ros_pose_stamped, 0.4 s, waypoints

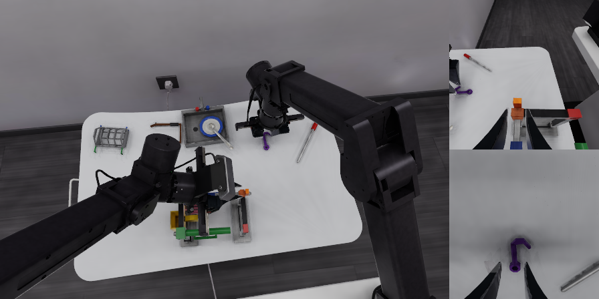R 442 -162 35, -1 0 -100, 3 -100 0, 25. L 268 -47 168, -6 -87 -50, -100 6 1, 18. Camera 135 -7 743, 37 -5 -93, -13 -99 0
right_pose: {position: {x: 0.4417, y: -0.1619, z: 0.0349}, orientation: {x: 1.000, y: 0.013, z: -0.006, w: 0.000}}
right_gripper: {position: 0.0249}
left_pose: {position: {x: 0.2680, y: -0.0471, z: 0.1684}, orientation: {x: 0.595, y: -0.628, z: 0.341, w: 0.369}}
left_gripper: {position: 0.0178}

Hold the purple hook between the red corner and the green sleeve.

right_pose: {position: {x: 0.4419, y: -0.1614, z: 0.0136}, orientation: {x: 1.000, y: 0.013, z: -0.004, w: 0.000}}
right_gripper: {position: 0.0244}
left_pose: {position: {x: 0.2680, y: -0.0470, z: 0.1682}, orientation: {x: 0.595, y: -0.628, z: 0.340, w: 0.368}}
